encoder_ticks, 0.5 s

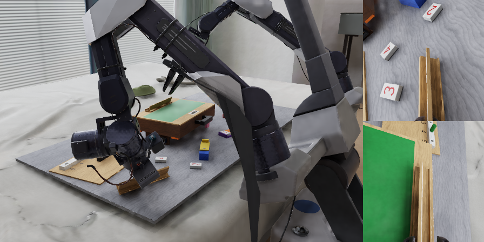R joints 38 125 -107 21 -5 -72, 446 -2 152, 33 41 -85, 91 10 40, 20. L joints 34 117 -34 -5 -53 151, 236 377 49, 23 -59 -78, -86 25 -45, 3. Camera -256 941 436, 54 -78 -32, -82 -57 0
2485,3474,832,2290,1988,1227,20,2440,3381,1658,1987,1443,3763,3

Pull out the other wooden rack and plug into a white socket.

2486,3472,832,2286,1993,1227,20,2438,3383,1662,1980,1444,3761,18
